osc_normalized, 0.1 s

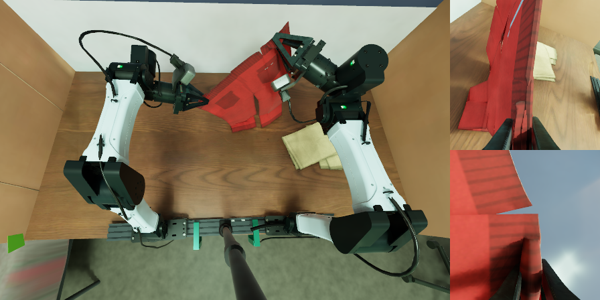R 436 -119 471, 64 76 13, -44 22 87, 12. L 389 70 311, 5 -93 -37, -95 -16 28, 12. Camera 65 30 785, 32 -4 -95, -3 -100 4

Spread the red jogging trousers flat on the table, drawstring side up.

[0.000, 0.000, 0.000, 0.000, 0.000, 0.000, 1.00, 0.000, 0.000, 0.000, 0.000, 0.000, 0.000, 1.00]
